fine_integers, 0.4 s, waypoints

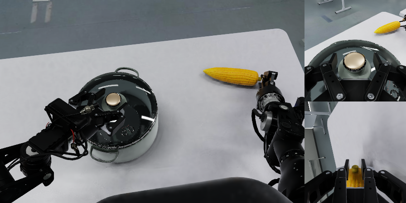R 597 -392 37, 80 -21 -57, -55 15 -82, 26. L 477 83 185, 73 -58 -37, -62 -78 0, 72. Camera 93 -1 911, 45 -2 -89, -5 -100 0
59736,-39236,3676,-14381,18811,-9879,2623,47668,8254,18513,22077,-7735,14907,7206

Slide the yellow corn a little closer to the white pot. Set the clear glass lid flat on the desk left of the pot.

59840,-39006,3680,-14378,18832,-9896,0,47807,8118,18438,22023,-7803,14875,0
